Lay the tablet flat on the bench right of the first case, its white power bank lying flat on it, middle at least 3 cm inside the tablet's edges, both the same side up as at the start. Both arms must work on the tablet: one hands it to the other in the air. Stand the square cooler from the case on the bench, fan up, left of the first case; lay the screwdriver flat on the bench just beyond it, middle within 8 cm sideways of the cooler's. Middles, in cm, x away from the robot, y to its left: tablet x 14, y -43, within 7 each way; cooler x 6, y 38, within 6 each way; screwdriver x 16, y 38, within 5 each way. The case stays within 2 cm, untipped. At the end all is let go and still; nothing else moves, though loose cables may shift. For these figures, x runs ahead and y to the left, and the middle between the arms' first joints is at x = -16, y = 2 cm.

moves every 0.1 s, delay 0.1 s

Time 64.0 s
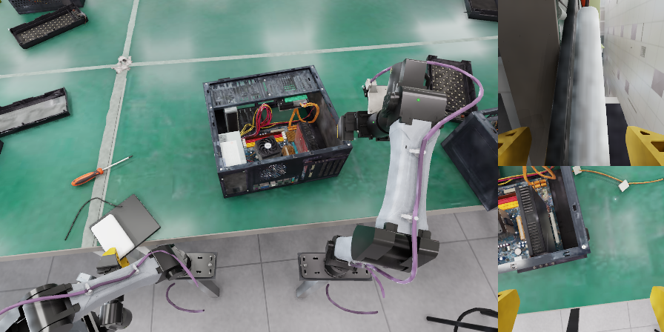C559 R569646361499589546600501500093 L392715302483505598503400505065

L502487512508500492500
L502487509507500492500
L503487506507500492500
L503487504506501492500
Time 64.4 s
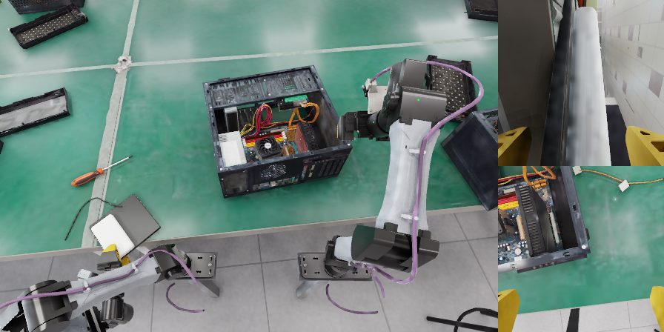C559 R569646361499589546600501500093 L391715304482503598503400504065

L504488504506501492500
L504488504506501492500
L505488504506501492500
L505488504506502492500
L505488504506502491500
L505488504506502491500
L505488504506502491500
L505488504506502491500
L505488504506502491500
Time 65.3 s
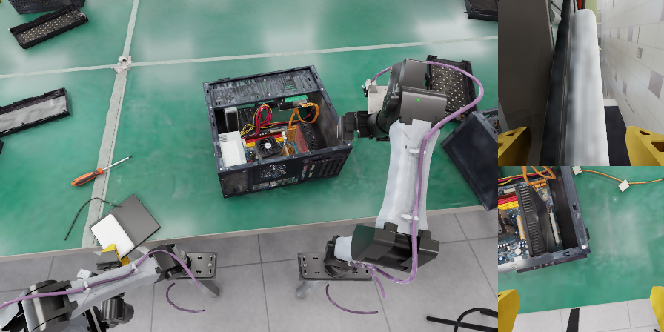C559 R569646361499589546600501500093 L391715304481503598503400503065

L504489504505502492500
L503491503504501494500
L502494501503501496500
L502496500502500497500
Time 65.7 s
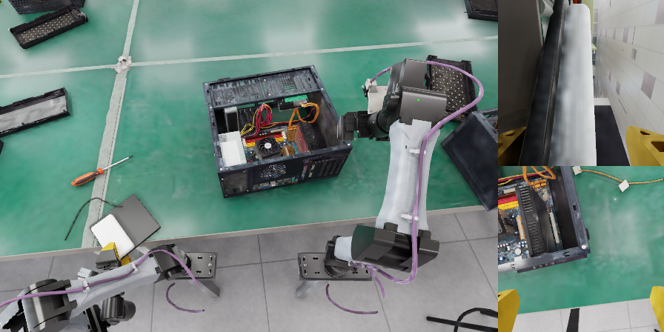C559 R569646361499589546600501500093 L392713305482500598499400500065

L501497500502500497500
L501497500
L501497500
L501497500
L501497500
L501497500
L501497500
L501497500
